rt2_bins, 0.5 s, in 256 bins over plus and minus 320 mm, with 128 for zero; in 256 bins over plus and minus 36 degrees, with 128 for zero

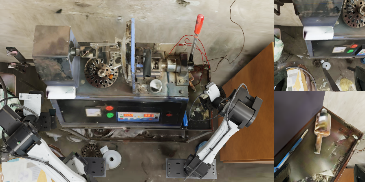R 363 -342 -154, 62 39 -68, 60 -79 9, 78. L 188 329 274, 56 -2 -83, 0 -100 2, 83. Camera 6 -4 1342, 24 0 -97, 2 -100 0

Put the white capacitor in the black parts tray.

0 105 154 175 96 99 167 55 128 128 128 128 128 128 36
